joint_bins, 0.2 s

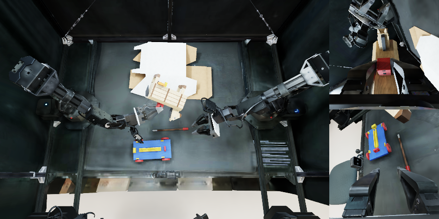R joints 20 -14 59 21 -16 15, -122 -105 117, -22 83 -52, 89 -5 -45, 34. L joints -28 -2 51 123 56 -25, -51 48 195, 27 -96 -11, 49 24 -84, 22. Camera -315 26 1022, 30 0 -95, 0 -100 0

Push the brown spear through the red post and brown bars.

140 152 133 149 87 79 139 125 111 132 114 110 109 0
